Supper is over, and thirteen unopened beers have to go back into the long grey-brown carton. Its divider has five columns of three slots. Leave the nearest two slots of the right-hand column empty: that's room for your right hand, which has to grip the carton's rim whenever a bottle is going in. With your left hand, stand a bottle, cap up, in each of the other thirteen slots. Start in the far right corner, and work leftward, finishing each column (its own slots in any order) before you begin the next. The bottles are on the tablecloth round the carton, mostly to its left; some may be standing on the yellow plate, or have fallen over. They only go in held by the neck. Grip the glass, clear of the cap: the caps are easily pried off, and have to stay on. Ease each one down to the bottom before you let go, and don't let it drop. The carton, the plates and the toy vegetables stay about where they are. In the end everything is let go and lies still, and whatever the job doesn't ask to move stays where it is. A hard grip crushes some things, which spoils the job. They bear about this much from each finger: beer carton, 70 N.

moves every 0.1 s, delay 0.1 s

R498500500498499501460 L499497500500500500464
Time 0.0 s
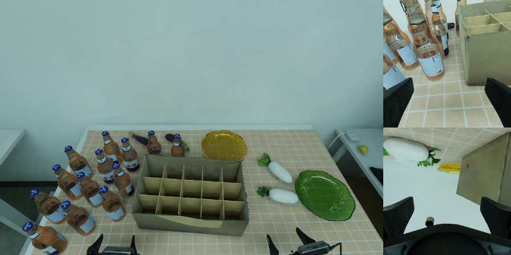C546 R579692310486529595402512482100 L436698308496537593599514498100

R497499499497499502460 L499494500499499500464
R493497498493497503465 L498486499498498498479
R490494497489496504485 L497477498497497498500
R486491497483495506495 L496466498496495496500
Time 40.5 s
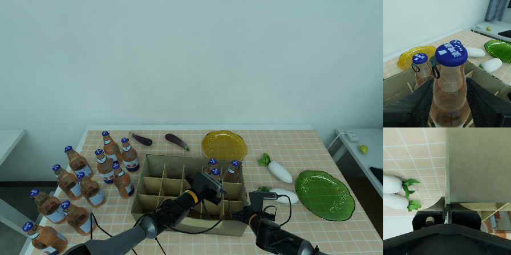C546 R553693332503577563400500505004 L522675350563537569573501432043

L500530500
L499524500499500500490
L498522499
L497521499497500501490
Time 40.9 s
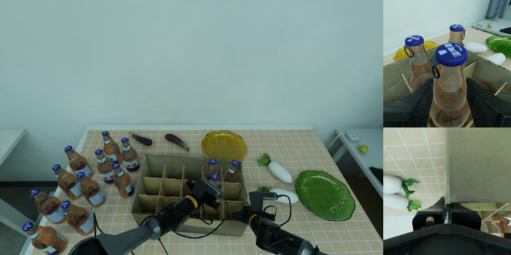C546 R553693332503577563400500505004 L523682350563536569573501432043

L496521498497500503490
L496518499497500503522
L496515499498499503522
L496513499498499502518
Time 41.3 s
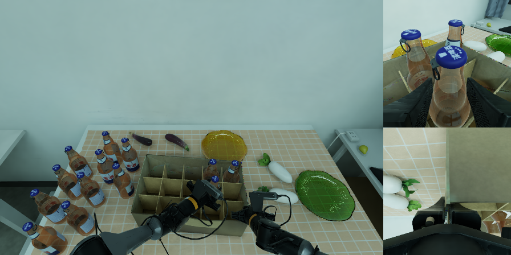C546 R553693332503577563400500505004 L524680351565532569573500432054

L492538496492499508500
L490562494486499514500
L490568494484499515500
L490563494485499514500
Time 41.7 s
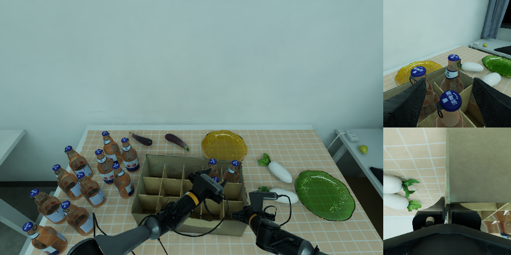C546 R553693332503577563400500505004 L525671352567521572573501432064

L487549490487499512500
L485528487491500509500
L482504482495500505500
L478488478498500502500
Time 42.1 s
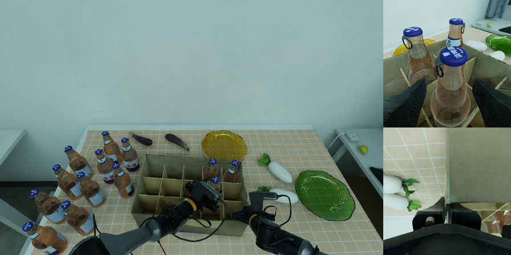C546 R553693332503577563400500505004 L521685348563536568573500432064

L469485482499498501500
L460488488499495502500
L443497499498489502500
L430503506498484502500
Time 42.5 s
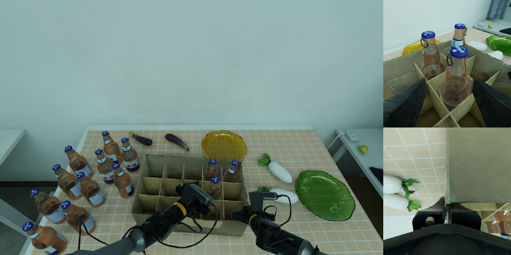C546 R553693332503577563400500505004 L511679344561536571576500435064

L419508511498480502500
L415510513498478501500
L413508511498476501500
L413504508498475500500
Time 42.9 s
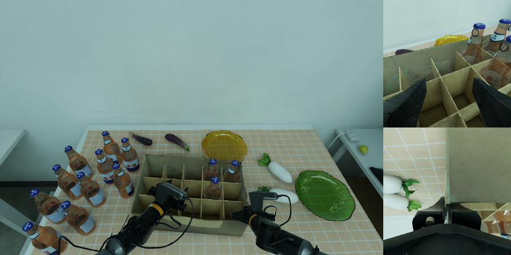C546 R553693332503577563400500505004 L485680348542537583589501454064

L413500503499475501500
L412499501498474500500
L412501501498473500500
L413503503498473500500
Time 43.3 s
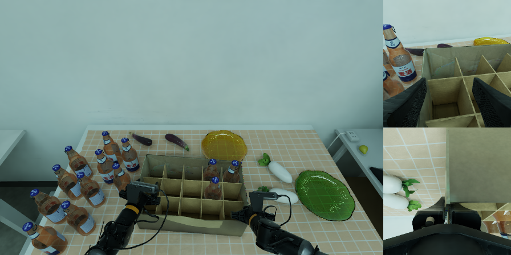C546 R553693332503577563400500505004 L455679351516536592599500483064

L425507507498477501500
L436510510498480500500
L459512513498488500500
L476509515499493500500
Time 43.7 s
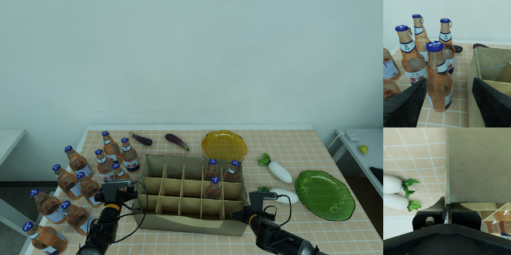C546 R553693332503577563400500505004 L431682353491538592600501510064

L489503511
L495499507
L498498503
L498498502
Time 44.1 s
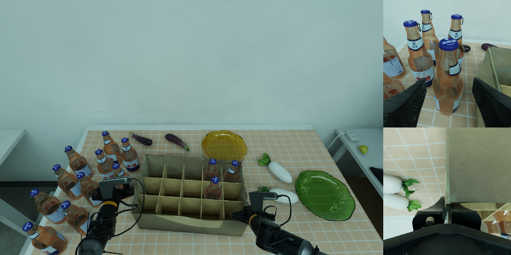C546 R553693332503577563400500505004 L427684356487538592599500514064

L499498502
L499498502
L499499502
hold
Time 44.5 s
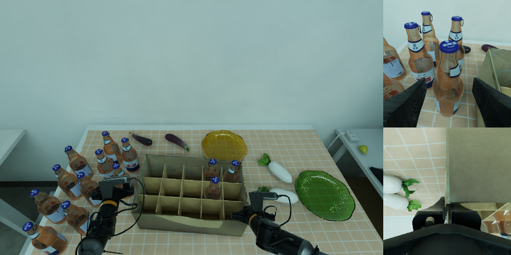C546 R553693332503577563400500505004 L427683356487538592599500514064

hold
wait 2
L499502507500500500500
L498502515501500500500
L497504523
